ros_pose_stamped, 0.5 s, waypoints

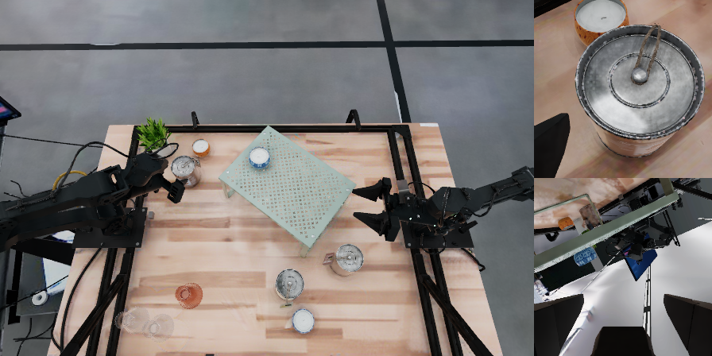R 9 -213 216, 18 98 -5, -88 18 44, 80. L 147 300 95, 58 -41 -71, -58 -82 0, 79. Camera -255 10 934, 42 1 -91, 0 -100 0
right_pose: {position: {x: 0.0092, y: -0.2130, z: 0.2160}, orientation: {x: -0.326, y: 0.646, z: 0.550, w: 0.416}}
right_gripper: {position: 0.0798}
left_pose: {position: {x: 0.1474, y: 0.3000, z: 0.0949}, orientation: {x: 0.881, y: -0.282, z: 0.363, w: 0.114}}
left_gripper: {position: 0.0793}

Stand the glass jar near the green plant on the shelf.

right_pose: {position: {x: 0.0092, y: -0.2131, z: 0.2161}, orientation: {x: -0.326, y: 0.646, z: 0.550, w: 0.416}}
left_pose: {position: {x: 0.1735, y: 0.2819, z: 0.0711}, orientation: {x: 0.882, y: -0.285, z: 0.358, w: 0.109}}
left_gripper: {position: 0.0797}
